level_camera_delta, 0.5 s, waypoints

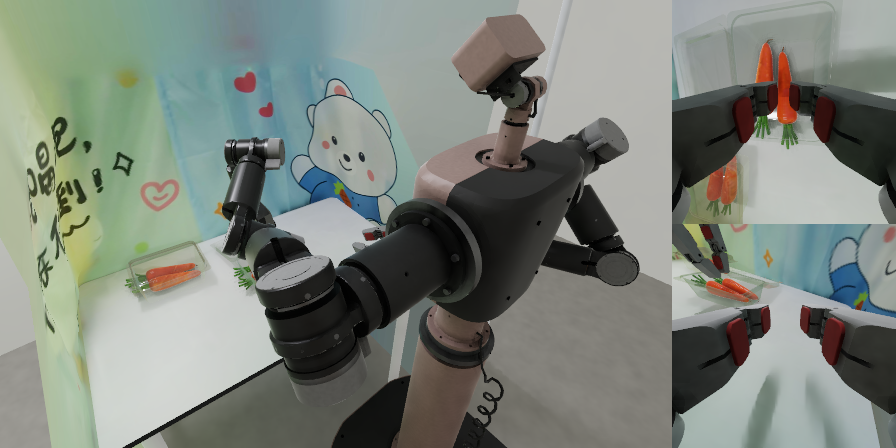R 80 695 916, -76 36 53, 52 -14 84, 51. L -206 720 860, 5 96 27, 61 19 -77, 24. Camera 795, 0 56 83, 100 0 0

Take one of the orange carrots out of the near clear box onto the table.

R500500500500500500499 L500500500500500500502
